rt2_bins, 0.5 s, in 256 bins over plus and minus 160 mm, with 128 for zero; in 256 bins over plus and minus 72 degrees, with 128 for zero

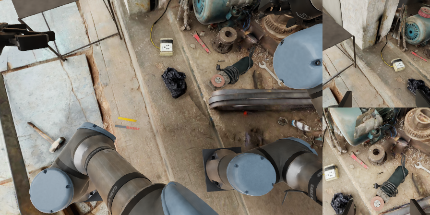R 418 -361 490, 39 -7 -92, -33 -94 -7, 79. L 393 265 505, 61 -40 -68, -41 -90 16, 88. Camera 78 -3 909, 24 -5 -97, -7 -100 4

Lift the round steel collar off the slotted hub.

0 175 113 35 135 143 88 86 145 53 62 108 88 84 0
